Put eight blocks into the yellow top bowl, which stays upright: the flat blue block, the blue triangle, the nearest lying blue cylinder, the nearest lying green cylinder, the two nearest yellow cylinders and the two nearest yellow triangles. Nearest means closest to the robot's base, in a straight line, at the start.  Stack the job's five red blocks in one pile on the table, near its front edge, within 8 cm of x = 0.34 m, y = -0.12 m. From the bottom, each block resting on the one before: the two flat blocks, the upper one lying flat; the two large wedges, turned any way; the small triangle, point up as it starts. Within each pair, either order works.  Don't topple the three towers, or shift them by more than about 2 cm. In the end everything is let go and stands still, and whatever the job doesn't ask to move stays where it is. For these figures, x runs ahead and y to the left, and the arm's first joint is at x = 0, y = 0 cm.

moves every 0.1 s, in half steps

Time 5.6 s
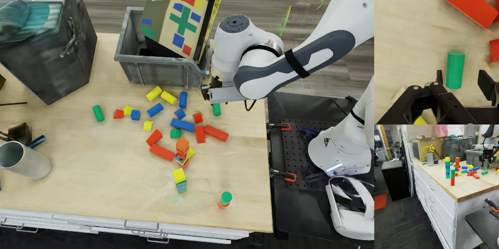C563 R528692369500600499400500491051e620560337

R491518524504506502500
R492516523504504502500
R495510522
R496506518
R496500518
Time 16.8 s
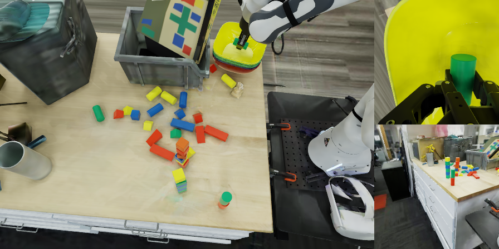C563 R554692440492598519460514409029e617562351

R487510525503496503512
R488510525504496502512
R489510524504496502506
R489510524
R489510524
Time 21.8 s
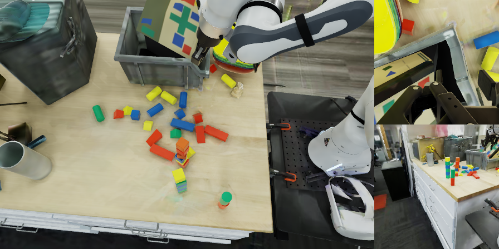C563 R509661393483596522449510415051e625559337

R462504454504510495500
R460510453504510495500
R456516456504510495500
R449520448504510495500
R442536449504510495500
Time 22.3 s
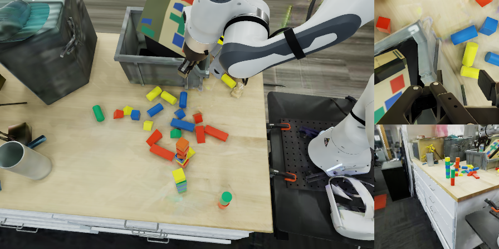C563 R499663382482596522446509416051e619560337

R440548453505510498500
R439560461505510498500
R454546477505508498500
R458558492506508501500
R462566502506508501500
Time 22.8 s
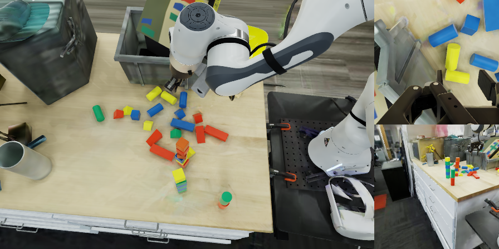C563 R491671374484596522443509418051e609562338

R462576507506508501500
R469564506506506501500
R474560510506504501500
R479552512506504501500
R484546517506504501500
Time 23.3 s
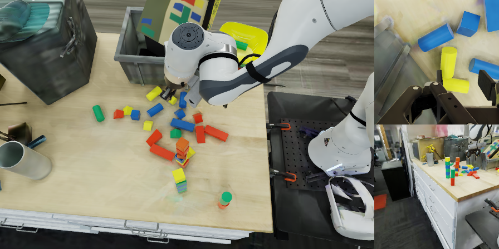C563 R486685375484596522442509419051e599567341

R487540518506504501500
R489530519506504501500
R492524518506504501500
R494520517508502501500
R495518515509502500500
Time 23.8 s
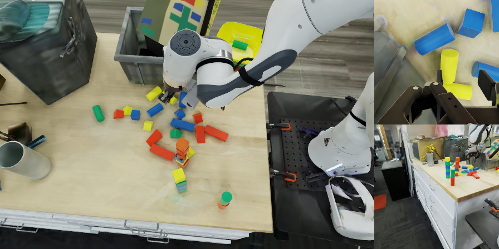C563 R484691376483596522441509420051e595569343

R496518514507502499500
R496518514506502501500
R495518515506502501500
R496512514506502501500
R499508513507502499500
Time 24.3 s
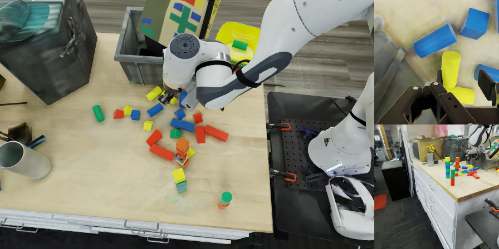C563 R484694377483596522441509420051e593570343

R498502510507502499500
R500500509506502501500
R500498509506502501500
R500498509506502501500
R502498510507502499500
R502498510507502499500
R502498510507502499500
R502498510507502499500
R502500510507502499500
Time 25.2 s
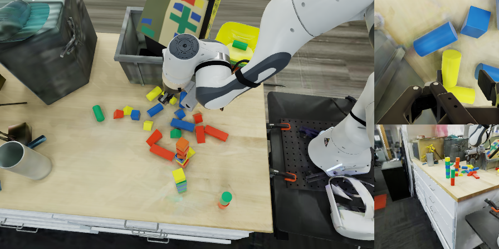C563 R483694378483596523441509420051e593571344

R502500505506504501500
hold
hold
hold
hold
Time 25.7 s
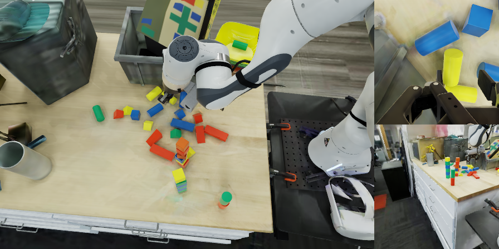C563 R483694378483595525440510421051e592571343

hold
hold
hold
hold
R499514506
R498528510
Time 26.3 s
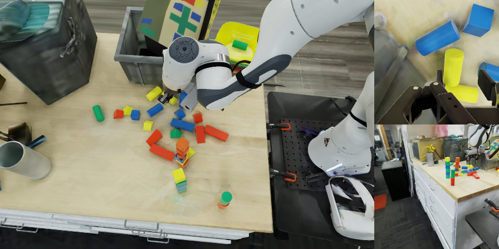C563 R484694378483595526440511421051e592571343

R494540513
R492544514
R490540513
R486532511
R487524509
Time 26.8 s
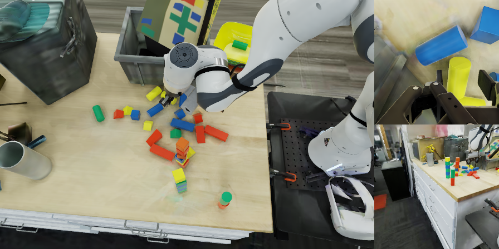C563 R484702381484595526440511421051e588574344

R485518509
R488516508
R488512508
R489512506
R489514506
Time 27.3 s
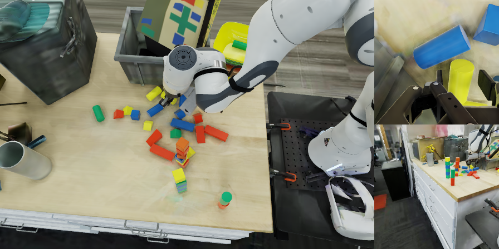C563 R483705381484595526440511421051e586575345

R489510504
R489506504
R490502502
R492500503
R492498503
R492498503
R493498501
R493498501
R493500501
R493500501500500500494
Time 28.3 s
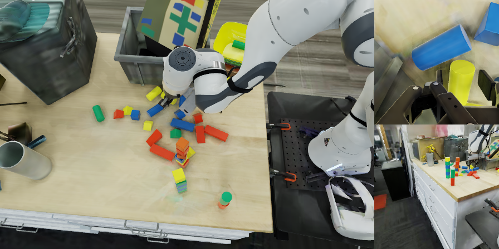C563 R483706382484595526440511421050e585576345

R493500501500500500494
R493498501
R495498502
R495498502
R495500502
R495500502
R495500502
R495498502
R495498502
R497498503500500500460
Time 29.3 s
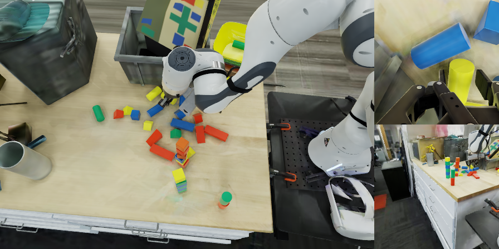C563 R482706382484595526440511421044e585576345

R497500501500500500460
R497500501500500500460
R497500501500500500467
R497500501500500500472
R497500501500500500472
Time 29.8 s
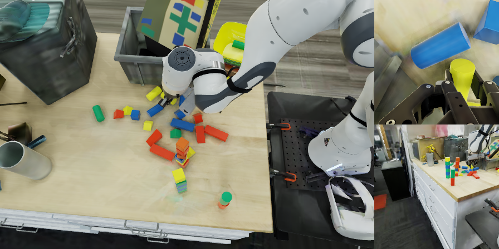C563 R482706382484595526440511421029e585576345

R497500501500500500472
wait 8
R499480497
R496462494
R495428487
R496400480
R498366471497498497490
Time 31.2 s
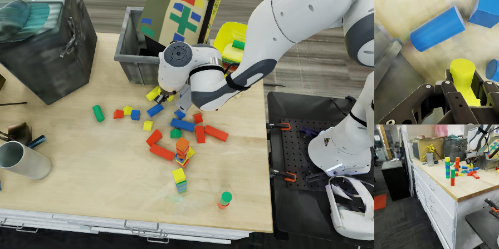C563 R479699382483595527439512421029e587575344

R503344464495496498490
R516332470491494496490
R529328476488492497490
R556340497486490496490
R578354516484488497490
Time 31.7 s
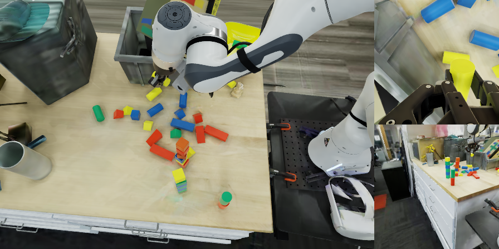C563 R479670380482596524441509420029e599567341

R595392532486486498490
R603424538486486498490
R607452536486488498490
R588476518488490497490
R588482520490490498490
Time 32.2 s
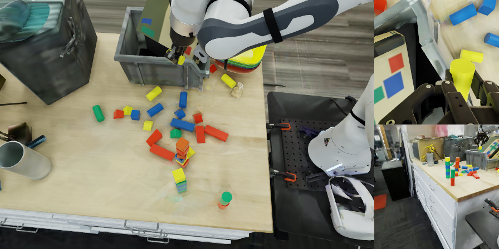C563 R492656390482597518446505416029e613562340

R589486521489490499490
R599484530487488500490
R585486521488490501490
R589486523488490501490
R591490522488490501490
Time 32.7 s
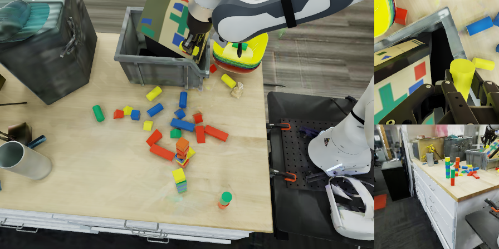C563 R502655398482597513449502414029e619560340

R598492527487488500490
R583494520488490501490
R585496521488490503490
R585500521488490503490
R591504526488488503490
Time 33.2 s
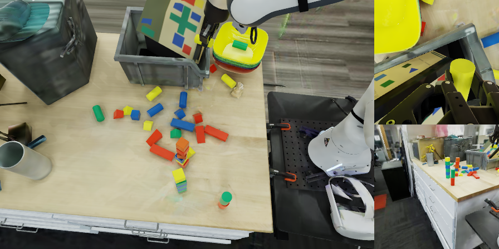C563 R517655407482598507453498412029e626559339

R578502518489490504490
R578506518489490504490
R579512519489490504490
R586516524487488505490
R570512514489490506490
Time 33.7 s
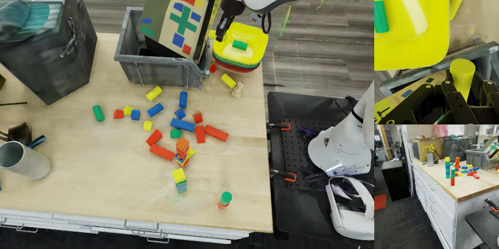C563 R529658416482598503456495410029e629559340

R569524514489490506490
R565534512489490506490
R569546514489490506490
R555538510490492507490
R546552510492492507490
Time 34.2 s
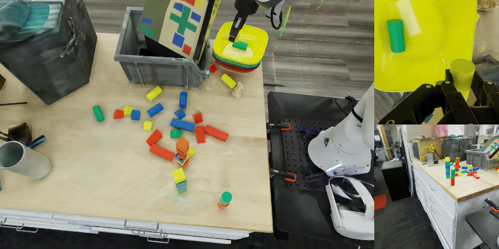C563 R540663421482598497460490409029e631559341

R535566509492492507490
R532580512492492507490
R525592512493494506490
R517590510495494506490
R510580507498494505490
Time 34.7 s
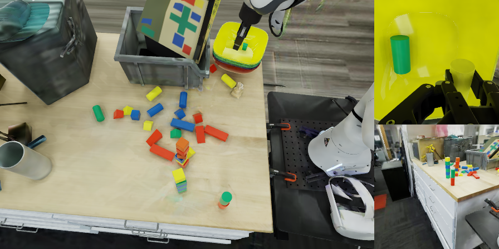C563 R546678423481598492463485408029e626560345

R505568502498496505490
R502554501499498506490
R503544499499498506490
R503534499499498506490
R503526497499498506490
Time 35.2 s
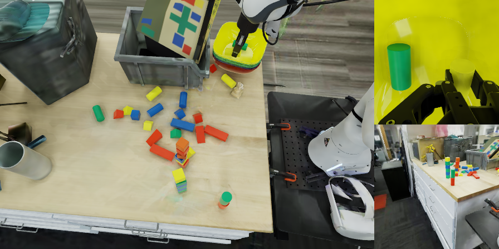C563 R547687424482598490465484408029e620561349

R502522496501500507490
R502520496501500507490
R502520496501500507490
R502522495
R502518495
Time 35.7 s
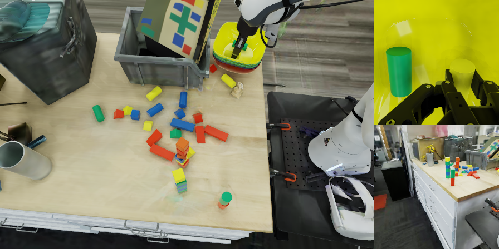C563 R547690424481598491465484408029e618562350

R502514495
R501508494
R501504494500500504514
R501502494500500504512
R501502494500500504512
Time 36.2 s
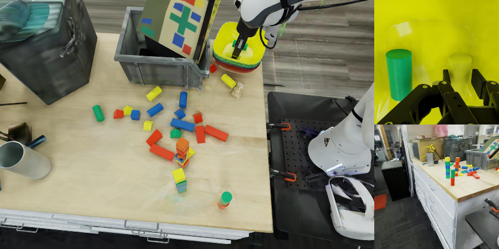C563 R547692424481598491465484408038e617562350

R501502494500500504505
R501502494
R501502494
R501500494
R500498496
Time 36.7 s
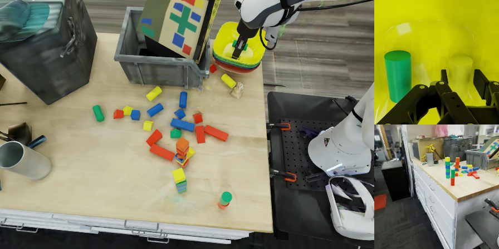C563 R547692424480598491465484408040e617562350

R500496496
R499496497
R499496497
R499496497
R499496497
R499496497
R501496498
R501496498
R503496499
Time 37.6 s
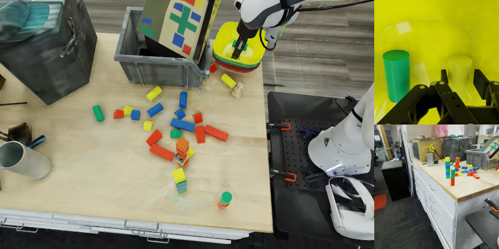C563 R547692424480597491465484408040e617562350

R503496499
R503496499
R501494498
R501494498
R501496498
R502496496
R502496496
R502496496
R501496498
R501496498
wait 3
R501480498
R501460498
R502432496500504500500
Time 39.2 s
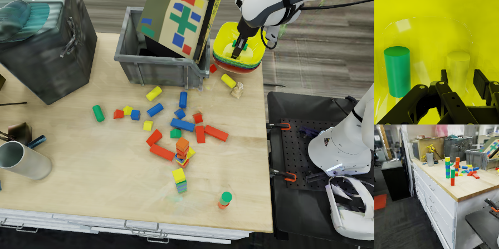C563 R546689424478597492465484408040e619561349

R503410493497508497500
R501390478495520491500
R496378465494530489500
R489392447493536486511
R483414431493540486511
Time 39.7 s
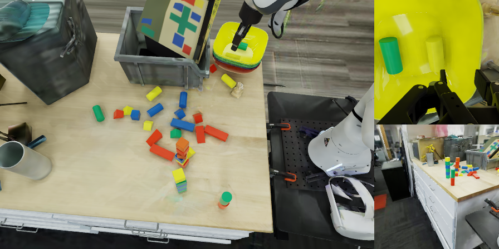C563 R544673420478597492455483412043e630559343

R488442435495536487508
R486468430496538485500
R485486423495540482500
R488496435496534485500
R480502434496536485500
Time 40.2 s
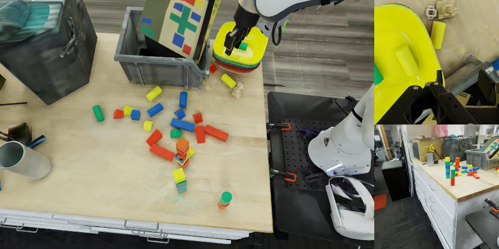C563 R538664405481598494434483426051e636558336

R471506434497540483500
R478508448498534486500
R464514448498536486500
R454522451499540484500
R463520466498534486500
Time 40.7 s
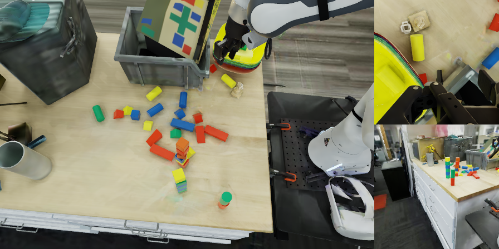C563 R531665394485599495419485443051e634558335

R448530470499536484500
R434536476500540485500
R440532488501532487500
R426538488501534487500
R416544490502538486500
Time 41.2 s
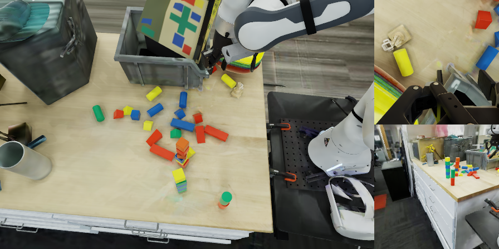C563 R524669387488599496410487459051e629559336

R427538497501534487500
R418546496501536487500
R412552495501538487500
R419548498503534488500
R416556497504534486500
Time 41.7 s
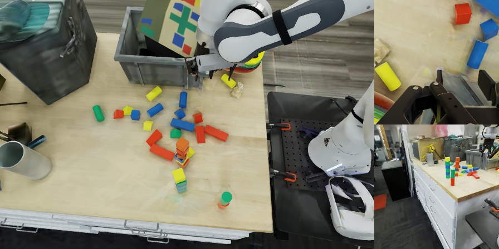C563 R512675384492600497402492481051e616561340

R412562495504536486500
R417560495505534489500
R424564498505530489500
R436562501504524491500
R446558504504520491500
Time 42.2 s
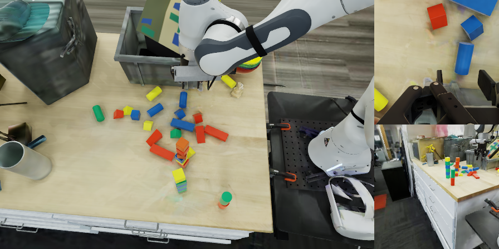C563 R501684381496600498400496498051e605565344

R454552505504518491500
R462542507505514494500
R468538507505512494500
R474534508505508494500
R478534510505508494500
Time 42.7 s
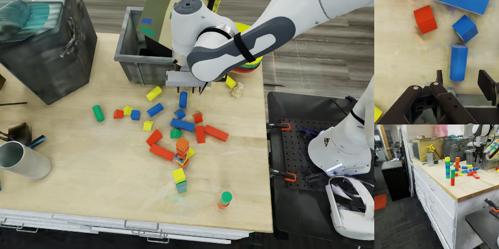C563 R498689380497600498400497504051e599567345

R481534509505506494500
R481536509507506494500
R481536509507506494500
R483530508505506494500
R485524509504504495500
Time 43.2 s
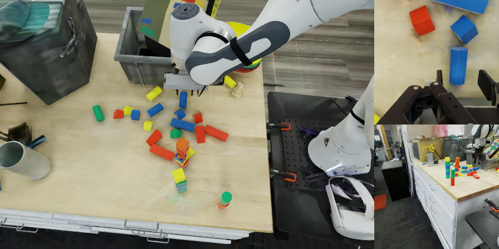C563 R497692380497600499400497507051e597569346

R484520510504504495500
R486516511504504495500
R487516509504504495500
R487516509504504495500
R487516509504502495500
R487516509504502495500
R487518509504502495500
R489518510504502495500
R489518510504502495500
R489518510504502495500
R489518510504502495500
R489518510504502495500
R490516508504502495500
R490512507504502495500
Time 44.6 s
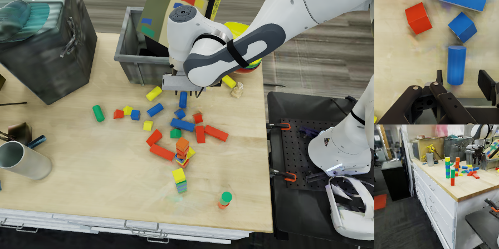C563 R496694381498600500400498507051e595570346

R494506504
hold
R501496503
R503496503
R504496502
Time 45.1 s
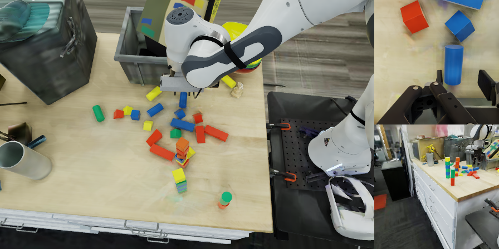C563 R494694381498600501400498508051e593571346

R504498500
R505498498
R505498498
R505498498
R504498500
R506498501
R506508501
R505518498
R505528498
R503536499
R500540500
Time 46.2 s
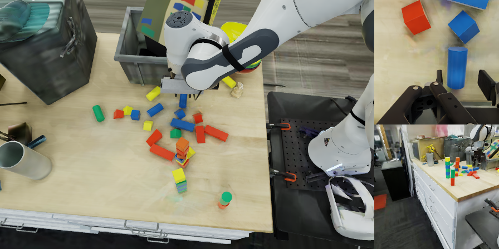C563 R495698381500600501400500508051e592572347

R497540501
R497528501
R497524501
R497520501
R497520501
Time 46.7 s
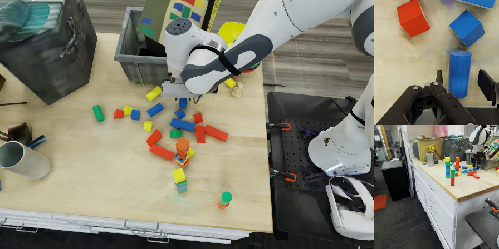C563 R495703381501600501400501508051e589573348

R499520502
R499522502
R500518500
R500514500
R500512500
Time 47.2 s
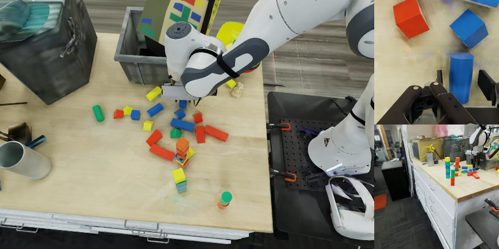C563 R495706381501600501400501508051e588575348

R500508500
R500504500
hold
hold
hold
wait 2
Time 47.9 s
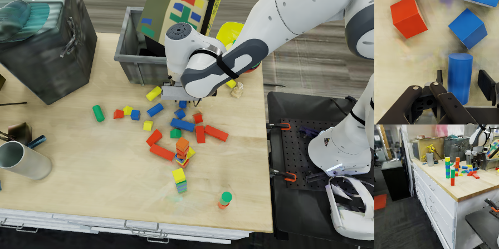C563 R494707381500600501400500508051e587575348

R504502500
R505502498
R505502498500500500494
R505500498500500500494
hold
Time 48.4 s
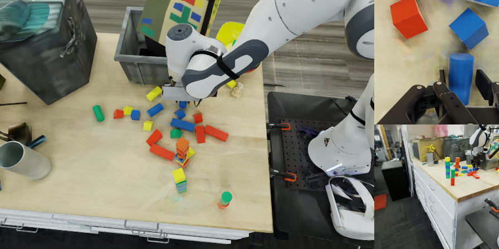C563 R495707381500600501400500508045e587575348

hold
hold
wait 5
R500496500500500500460
R500496500500500500460
R500496500500500500460
